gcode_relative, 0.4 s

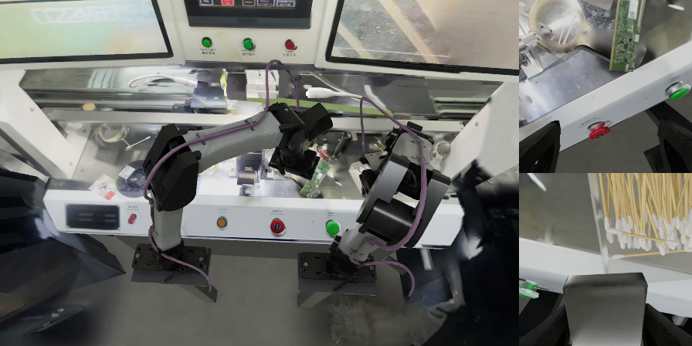R 206 -337 76, -3 2 -100, 23 -97 -3, 47. L 228 -107 146, 11 -19 -98, -39 -91 13, 66. Camera -178 -31 857, 48 3 -87, 5 -100 -1

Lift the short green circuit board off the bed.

T1 G91 G1 X-0.1 Y0.1 Z0.1 A0.0 B-0.2 C0.0 S35.7
T2 G91 G1 X14.3 Y-31.7 Z-29.2 A5.0 B3.1 C-4.2 S66.2
